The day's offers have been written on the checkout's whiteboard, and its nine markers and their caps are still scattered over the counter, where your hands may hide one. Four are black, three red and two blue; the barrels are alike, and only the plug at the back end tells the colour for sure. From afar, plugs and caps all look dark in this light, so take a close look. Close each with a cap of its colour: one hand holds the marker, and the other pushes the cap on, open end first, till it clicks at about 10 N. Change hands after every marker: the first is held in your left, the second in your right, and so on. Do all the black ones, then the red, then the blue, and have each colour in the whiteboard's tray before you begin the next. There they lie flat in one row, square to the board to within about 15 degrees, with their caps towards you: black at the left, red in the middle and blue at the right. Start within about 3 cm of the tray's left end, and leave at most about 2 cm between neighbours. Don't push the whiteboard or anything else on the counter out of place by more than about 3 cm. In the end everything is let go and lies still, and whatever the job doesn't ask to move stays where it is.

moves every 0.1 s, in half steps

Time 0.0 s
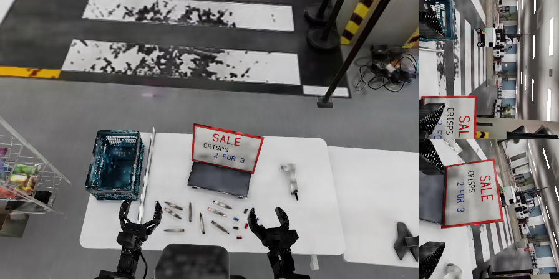C562 R556788331485523596597523510097e559751187 L443771336514506599599499486097e420750189

R501506494489496507460 L500510498491506513460
R501514487479492513460 L497520495483512523460
R509534461460488520460e588472499 L489544488471524542460e389474519
R516556437443484528460e609468507 L485576479458536557460e359470540
R522570421436484526470 L480588476459546561470
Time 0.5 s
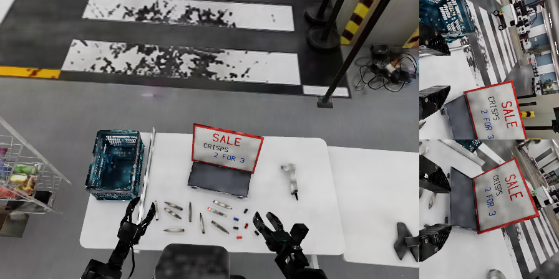C562 R556799321468550580588546506045e574748189 L441786332527538588589525462044e400745195

R528572421434490524480 L478592477460550557480
R531574425433494520491 L474600477462556555492
R534574426432496518500 L476596479465562550500
R528564438436498515500e576502585 L473590480467560543500
R526554453441500512500e590480583 L477578483469558534500
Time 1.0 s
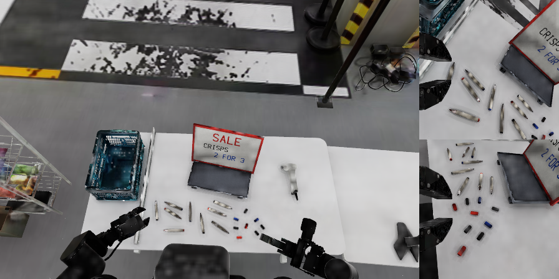C562 R561815302453578541579558480031e589750203 L437808326539575554545535418031e373736219

R517538469458500506500 L486548491478542522500
R508522484474500502500 L488522501489524513500
R499508496488500501500 L498508499495512505500
R502504500e514488507 L496504501
Re508492500
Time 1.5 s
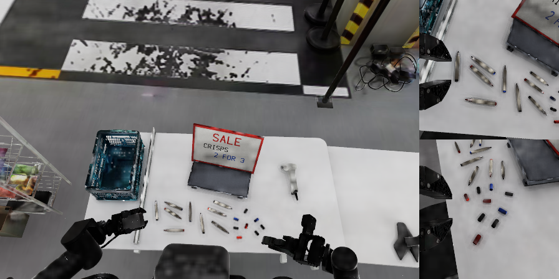C562 R563820298451584524577555468031e600746212 L435815325540584536523529407031e367731233

hold
hold
hold
R499500502505492497500 L508502500500512508500
R501500504508486492500 L516504500500522516500
R504500517517474484500 L558506502500544527500
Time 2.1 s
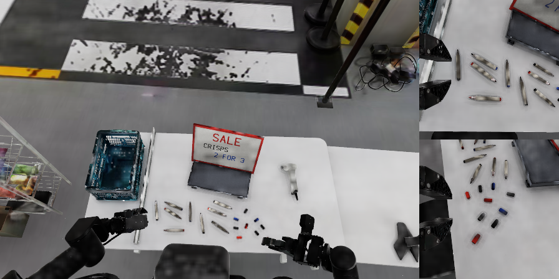C562 R563822298453585523582552476031e601745213 L437816324536588531508530405031e369732240

R509502529525464475500e526480521 L597512501500564535500
R507502537524458474500e540468529 L627514504500576535500
R508508531522456472500 L637522504495578532500
R506512534520456473500 L636528508492578529500
R507514535520456473500 L634532509492578527500
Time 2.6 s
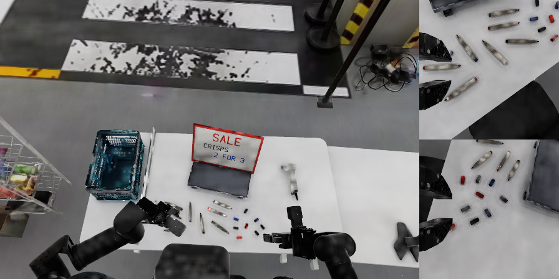C562 R567824305465590526594532514031e607740220 L465821324523597509444521420031e384748264

R506524534518454473500 L626540511489578523500
R505532530516454472500 L622546512486580520500
R502542524512458474500 L596556514485572516500
R499550521511460477500 L573562513485564514500
R500546508506474484500 L533554510488540509500
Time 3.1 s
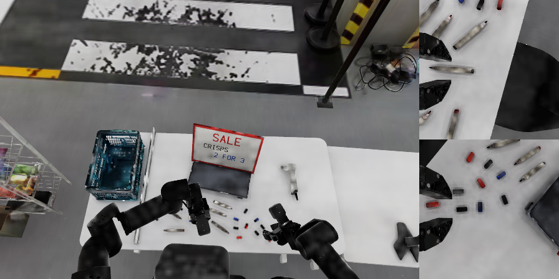C562 R569834313478594528584503554031e613735232 L496834325506599485402502478031e420750292

R498534500502486491500 L511536510493522506500
R500516502501494496500 L495520505497508505500
R499504504 L502504501
R501500504
R503500503
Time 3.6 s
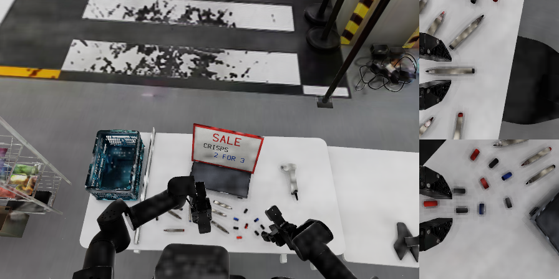C562 R569838313480594528582501558031e612736234 L496838325502599483401500484031e426749295

hold
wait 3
R496502509 L502506500
R491504514 L500512498
R481514525 L500522498
R477522532 L500530498500500498500
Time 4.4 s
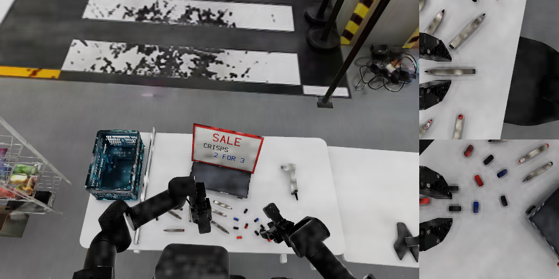C562 R568839317480594528582500558031e611739236 L496840326503599483401500484031e427749295

R476528528 L499532496
R484532520 L497532497
R492528510 L499522496
R495520505 L499514496
R497508503 L500506498
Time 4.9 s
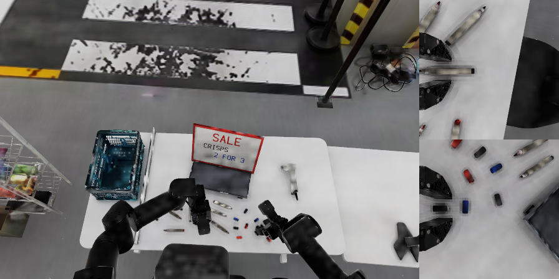C562 R565846321480594528582500558031e606745240 L496846326503599483401500484031e429750294

L501502498
hold
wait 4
R503502503506488492500
R504502509513478485500
R506506523523456474500
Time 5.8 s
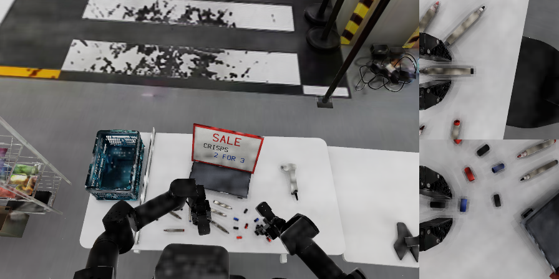C562 R565846322482594530578494563031e607744241 L496846325503598483401500484031e429750294

R513514538532440461500
R500500500500500500500
R500500500500500500500
R525498529513488487500
R507500511505492495500
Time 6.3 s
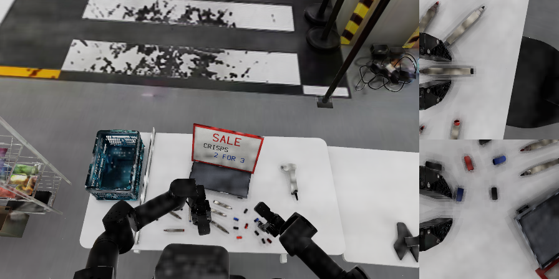C562 R568845328487592537570482569031e608743242 L496846325503598483401500484031e430750294

R499502496
hold
hold
R503502503508490492500
R504502509515478484500
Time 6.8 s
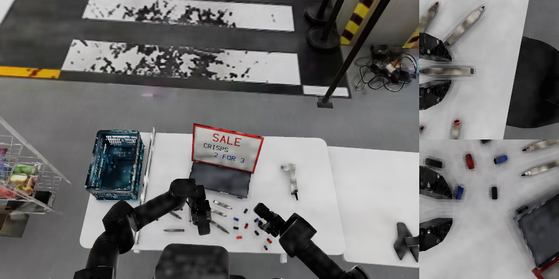C562 R568845329489591540566477572031e608742242 L496846325503598483401500484031e430750294

R507510521522458472500
R514518534529442460500
R519534535528436456500
R525552527524434453500
R500500500500500500500
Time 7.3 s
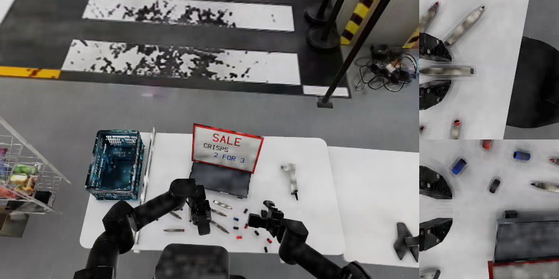C562 R570843343492579560521442579031e609740246 L496846325503598483401500484031e430750294

R500500500500500500500
R496504483
R496502484
R499498494
hold
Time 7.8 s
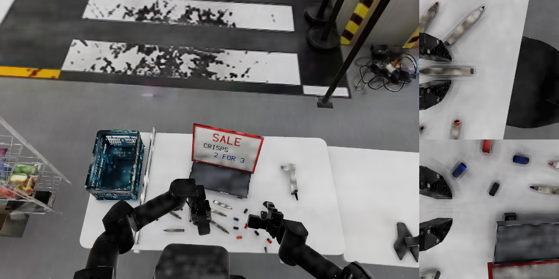C562 R570843341492580560521443579031e609740245 L496846325503598483401500484031e430750294

hold
R501500504506490492500
R502500508513480487500
R510510522524458472500
R518516541531442460500
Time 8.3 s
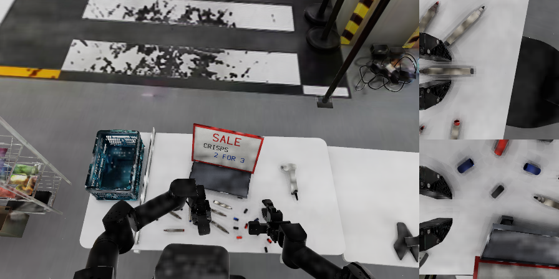C562 R570843346489571569493430571031e609740246 L496846325503598483401500484031e430750294

R525532543528436456500
R527542545526434455500
R500500500500500500500
R500500500500500500500
R470498497510476491500
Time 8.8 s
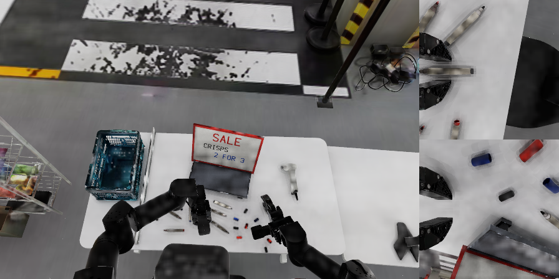C562 R569842351482564575471424558030e608740248 L496846325503598483401500484031e430750294

R497508503503490495500
R504502501
hold
hold
R501502504506490492500
R504502507513478485500
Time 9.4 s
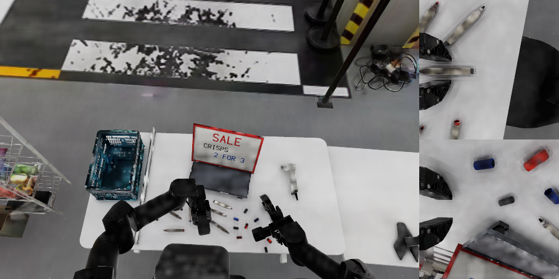C562 R569842352481563576465424554030e608741249 L496846325503598483401500484031e430750294

R510510526524458472500
R518518541531444460500
R530534546530438454500
R500500500500500500500
R500500500500500500500
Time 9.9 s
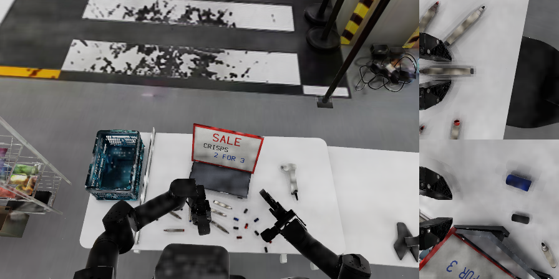C562 R569840359467551579438425523029e606741254 L496846325503598483401500484031e430750294

R488512493503488495500
R503502495
R501498498
hold
R499500502506490492500
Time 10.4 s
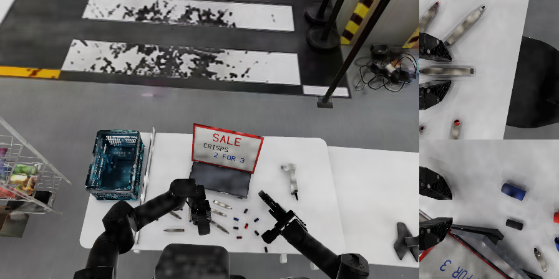C562 R568841358465551579436426520030e606742254 L496846325503598483401500484031e430750294

R500500508515480484500
R509506529526458471500
R517512543534442461500
R532526554530438456500
R533536550522454464500
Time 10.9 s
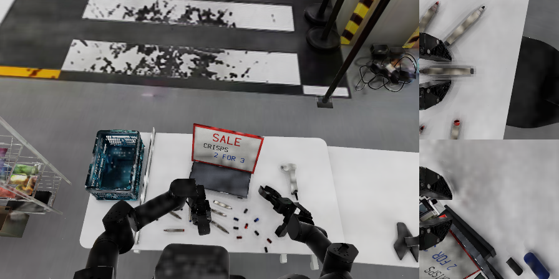C562 R569841366449544574421443479029e599746264 L496846325503598483401500484031e430750294

R500500500500500500500
R500500500500500500500
R495504481
R492500483
R496498493e505498495
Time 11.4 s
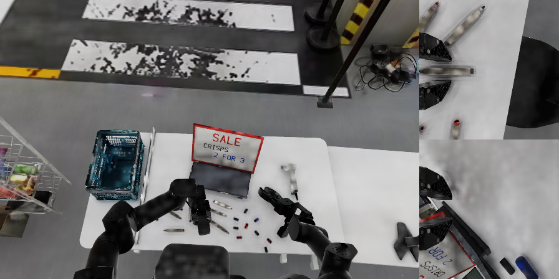C562 R568841364445543572421445473030e598746264 L496846325503598483401500484031e430750294

R496500499
hold
R499500502507490494500
R502500508513478487500
R512506526521468476500
R500500500500500500500
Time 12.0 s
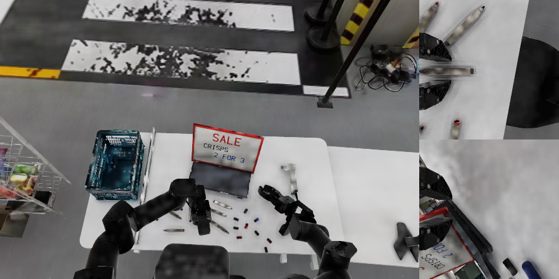C562 R568839365442541570422448466030e597746265 L496846325503598483401500484031e430750294

R500500500500500500500
R503496505
R501492504
hold
hold
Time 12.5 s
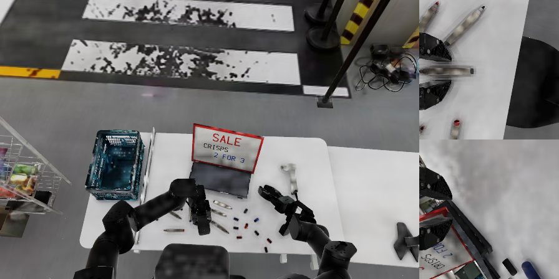C562 R568839365442541571422448466030e597747266 L496846325503598483401500484031e430750294

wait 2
R501500504506490492500
R502502508513478487500
R512506526520474481500
R515506527519472477500
R500500500500500500500
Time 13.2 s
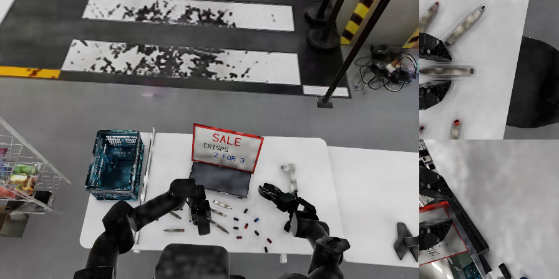C562 R567837366435539566425455452030e592749270 L496846325503598483401500484031e430750294

R500500500500500500500
R489502482500490502500
R500506498
hold
hold
R501502506508488492500
